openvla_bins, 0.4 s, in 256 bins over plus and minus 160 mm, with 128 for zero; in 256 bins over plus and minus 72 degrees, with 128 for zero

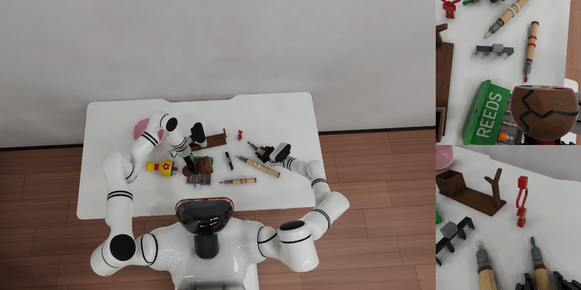R 212 33 1334, -53 -25 81, 67 -71 22, 33. L -99 103 1166, 23 56 80, 20 78 -60, 30. Camera 1300, 0 -30 -95

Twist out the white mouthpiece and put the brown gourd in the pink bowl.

137 132 113 128 128 128 139 128 128 128 113 94 79 0
